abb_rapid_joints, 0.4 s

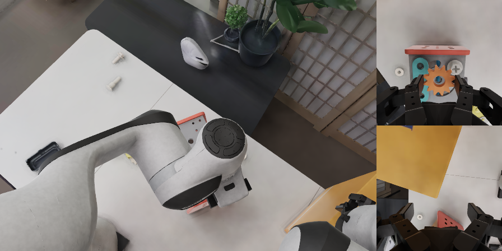R joints 1 -46 -1 -152 -1 111 45, 329 -231 354, 8 0 -100, -100 -2 -8, 85. L joints -17 -26 -15 -156 -9 131 53, 313 32 221, -1 -1 -100, -83 55 0, 48. Camera 160 0 1019, 28 18 -94, 54 -84 0
T_ROB_R: MoveAbsJ [0.7,-46.3,-0.6,-152.3,-0.6,110.5,44.6], vmax, fine, tool0;
T_ROB_R: g_MoveTo 85.0;
T_ROB_L: MoveAbsJ [-17.3,-25.6,-15.5,-156.4,-9.2,131.2,53.3], vmax, fine, tool0;
T_ROB_L: g_MoveTo 47.9;

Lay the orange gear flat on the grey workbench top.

T_ROB_L: MoveAbsJ [-9.5,-22.9,-5.8,-156.9,-3.4,133.8,66.3], vmax, fine, tool0;
T_ROB_L: g_MoveTo 7.9;
